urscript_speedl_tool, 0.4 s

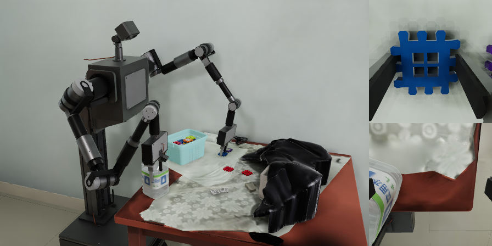R -117 702 1312, 1 100 1, -36 1 -93, 82. L 224 864 1868, -14 99 8, 51 0 86, 43. Camera 881, 0 34 94, 100 0 0

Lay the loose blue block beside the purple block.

speedl(in_tool([0.000, 0.000, 0.000, 0.00, 0.00, 0.00]), a=5) # right
rq_move(1) # right
speedl(in_tool([-0.001, 0.000, 0.001, -0.01, 0.00, 0.01]), a=5) # left
rq_move(80) # left
